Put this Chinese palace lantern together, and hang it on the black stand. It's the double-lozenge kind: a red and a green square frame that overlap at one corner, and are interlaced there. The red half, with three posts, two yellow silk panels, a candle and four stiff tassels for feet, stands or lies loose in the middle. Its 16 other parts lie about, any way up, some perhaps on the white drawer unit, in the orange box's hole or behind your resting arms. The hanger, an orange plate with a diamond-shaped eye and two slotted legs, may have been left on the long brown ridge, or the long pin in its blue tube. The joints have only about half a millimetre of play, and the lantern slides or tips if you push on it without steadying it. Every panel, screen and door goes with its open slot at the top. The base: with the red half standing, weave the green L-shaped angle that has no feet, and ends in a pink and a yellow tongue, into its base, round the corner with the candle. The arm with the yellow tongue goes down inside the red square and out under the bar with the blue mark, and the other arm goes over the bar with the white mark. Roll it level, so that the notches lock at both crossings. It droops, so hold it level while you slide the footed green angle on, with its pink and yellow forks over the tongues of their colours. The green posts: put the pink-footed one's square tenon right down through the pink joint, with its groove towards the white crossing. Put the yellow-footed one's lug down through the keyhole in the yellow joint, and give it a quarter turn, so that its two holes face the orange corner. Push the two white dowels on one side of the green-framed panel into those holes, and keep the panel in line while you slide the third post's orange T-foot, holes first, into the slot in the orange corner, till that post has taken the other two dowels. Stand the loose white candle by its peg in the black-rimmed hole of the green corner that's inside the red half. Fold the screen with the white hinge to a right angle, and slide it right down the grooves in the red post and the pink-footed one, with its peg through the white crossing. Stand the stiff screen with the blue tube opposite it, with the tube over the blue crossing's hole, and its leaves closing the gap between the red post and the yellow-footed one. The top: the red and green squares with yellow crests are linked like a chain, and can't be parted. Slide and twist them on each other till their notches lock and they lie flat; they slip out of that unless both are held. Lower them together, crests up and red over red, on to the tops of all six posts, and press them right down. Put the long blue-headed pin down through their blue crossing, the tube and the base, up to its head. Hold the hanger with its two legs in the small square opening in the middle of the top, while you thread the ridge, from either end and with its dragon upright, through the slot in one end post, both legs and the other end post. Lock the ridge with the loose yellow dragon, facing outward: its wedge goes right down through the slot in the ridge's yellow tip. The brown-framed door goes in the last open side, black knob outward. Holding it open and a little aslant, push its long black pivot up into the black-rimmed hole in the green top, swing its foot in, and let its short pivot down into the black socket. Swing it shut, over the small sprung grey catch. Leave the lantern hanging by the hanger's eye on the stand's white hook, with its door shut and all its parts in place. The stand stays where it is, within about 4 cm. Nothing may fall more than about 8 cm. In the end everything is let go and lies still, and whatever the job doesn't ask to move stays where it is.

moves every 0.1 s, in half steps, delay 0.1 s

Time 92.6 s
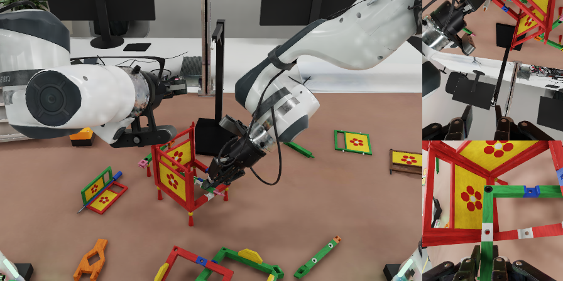C536 R497673429432571485559566547016e600541393 L480595424534543583407529523030e354559315

R504494498
R504494496
R504494496
R504494496
R508500500502498496490
R510506502504498490490
R514512504506496484490
R512516506508496482490
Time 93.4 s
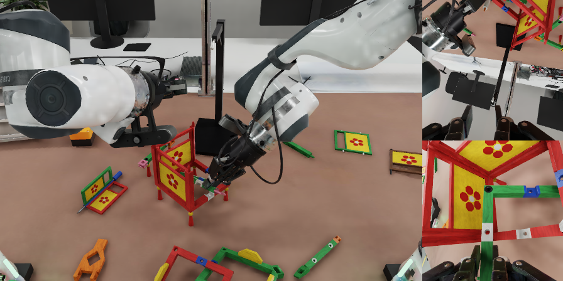C536 R498673429434573485560564549016e600540393 L480595424534543583407529523030e354559315

R510518504508496482490
R508520504508496482490
R506522504508496482490
R504524504508496482490
R504528506508496482490
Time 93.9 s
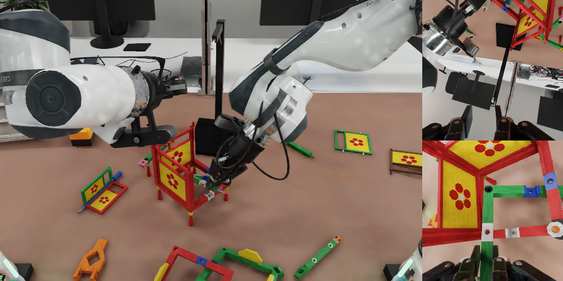C536 R500675431442581487564555554016e600540393 L480595424534543583407529523030e354559315

R506532508508496482490
R506534512508496480490
R506534514508496480490
R506532514508496480490
R506532514508496482490
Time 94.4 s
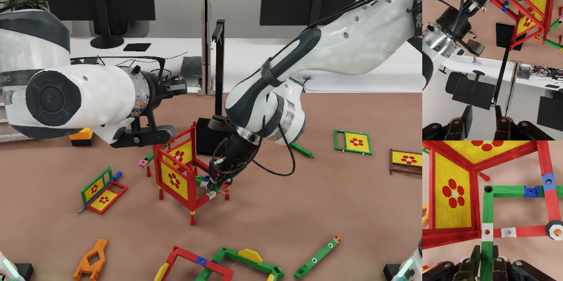C536 R501677432452587489568545558016e599541393 L480595424534543583407529523030e354559315

R504532514510496484490
R502532512514496484490
R502532512514496484490
R502532510516496486490
R502530506516498490490
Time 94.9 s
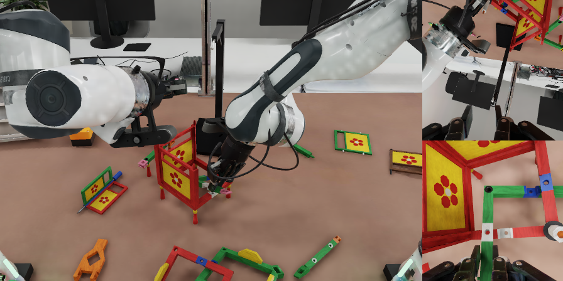C536 R502679434461592494570534563016e597542392 L480595424534543583407529523030e354559315

R504528504516498494490
R506528502516500496490
R508526502516500496490
R508526502516500496490
R510524502516500496490
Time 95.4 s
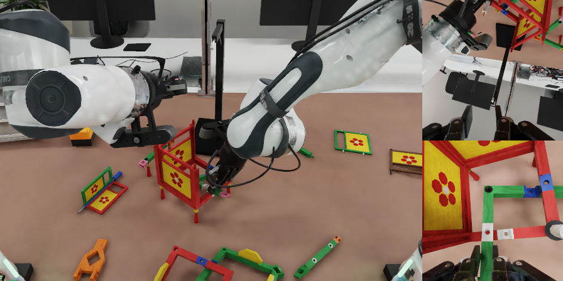C536 R501681434464593501570526566016e595542391 L480595424534543583407529523030e354559315

R510524502516500496490
R510524502516500498490
R510524502516500498490
R510524504516500498490
R510522504512500496490
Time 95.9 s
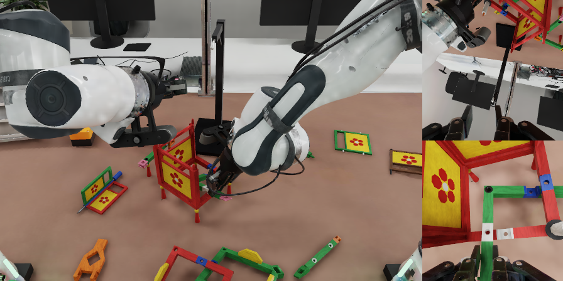C536 R502682433464593509570521568016e593543389 L480595424534543583407529523030e354559315

R510520506508500496490
R508518506506500498490
R506514508
R506514508
R506516506
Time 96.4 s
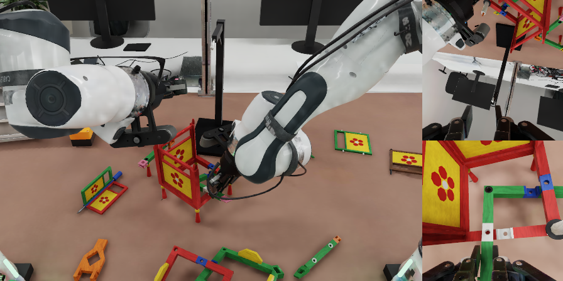C536 R502683433464592512570518569016e592543388 L480595424534543583407529523030e354559315

R506514506
R504512504
R502506504
hold
hold
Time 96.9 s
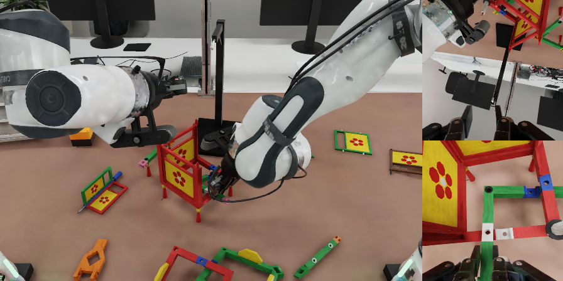C536 R503685434465592514571517569016e591544389 L480595424534543583407529523030e354559315

hold
hold
R500496500496498500490
R502494502494496500490
R504492502490494500490
R504490502488494500490
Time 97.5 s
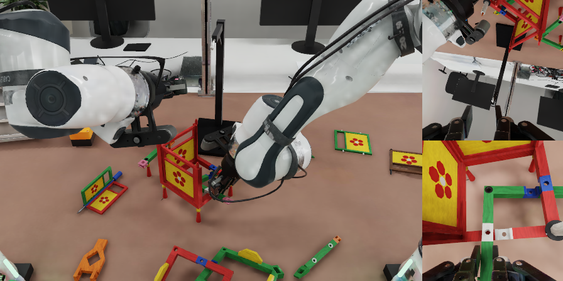C536 R503686434465593513570516570016e591544389 L480595424534543583407529523030e354559315

R504488504486496500490
R504486504486496502490
R502486502486496502490
R500484500486496502490
R500482500486496502490
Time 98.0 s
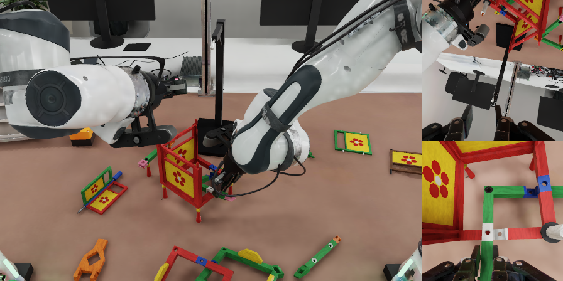C536 R505685436465593507567520572016e593544392 L480595424534543583407529523030e354559315

R500482500486498502490
R500482502488500502490
R502482504488500502490
R504484504492500504490
R504488504494500504490
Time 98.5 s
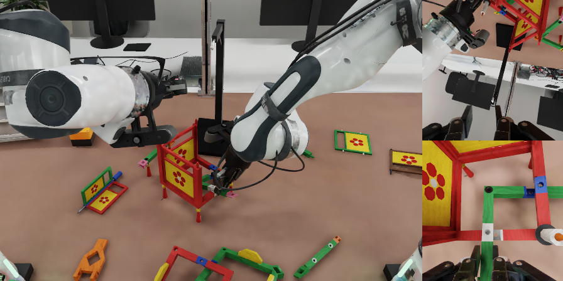C536 R506685437465594503566523572016e594543393 L480595424534543583407529523030e354559315

R506490504498500504490
R506492502500502502490
R504492500502502502490
R504494498506502502490
R504498494508502502490
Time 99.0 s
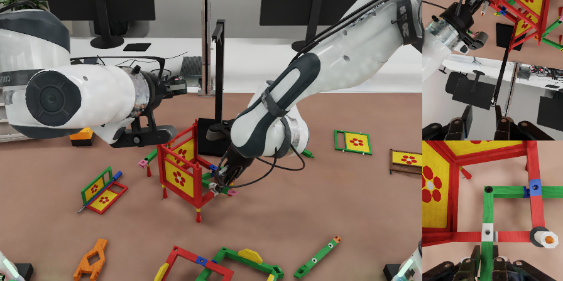C536 R507684439464593503566523572016e595543394 L480595424534543583407529523030e354559315

R506502490508502502490
R508504486508500500490
R508506488510500500490
R506506488510502500490
R506508490510502500490
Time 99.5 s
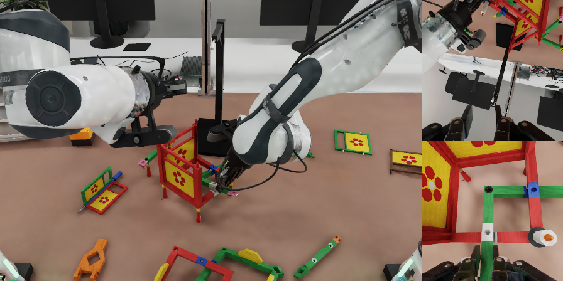C536 R507684439463593509565519573016e594543393 L480595424534543583407529523030e354559315

R506508492506502500490
R504506494
R502504498
R500502498
R500504496
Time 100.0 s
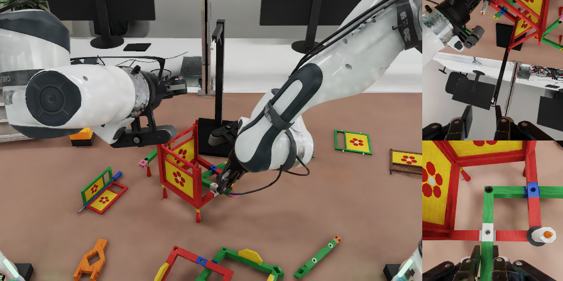C536 R508685439463592512565516574016e594543392 L480595424534543584407529523030e354559315

R500504496
R500504496
R502504496
hold
hold
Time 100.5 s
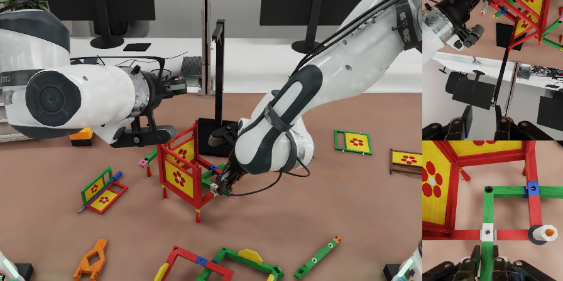C536 R508685438463592512566516573016e594543392 L480595424534543584407529523030e354559315

hold
hold
hold
hold
hold
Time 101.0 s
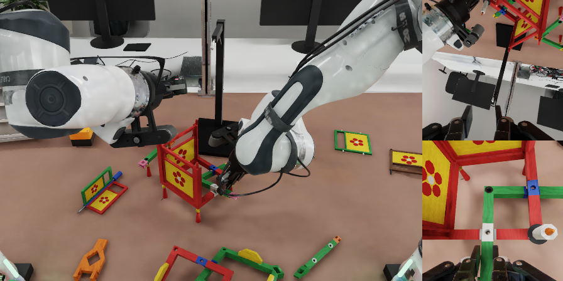C536 R508685438463592512566516573016e594543393 L480595424534543584407529523030e354559315

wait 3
R498500498
R498500494500502500490
R498500494502502500490
R498500494
R498500496
hold
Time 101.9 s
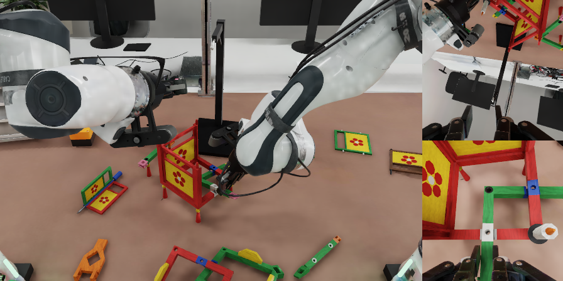C536 R508685438463592513566516573016e594543393 L480595424534543584407529523030e354559315

hold
hold
hold
hold
hold
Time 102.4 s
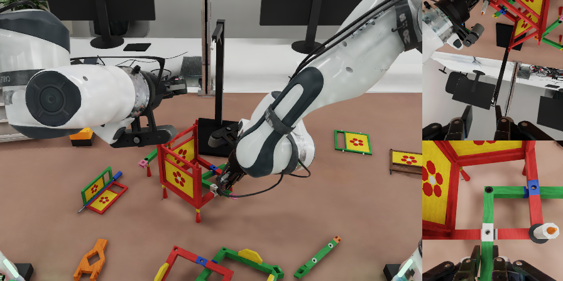C536 R507685437463592513566516573016e593543392 L480595424534543584407529523030e354559315

hold
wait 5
R500502500502500500490
R502502500
R502504500504500502490
R502504500
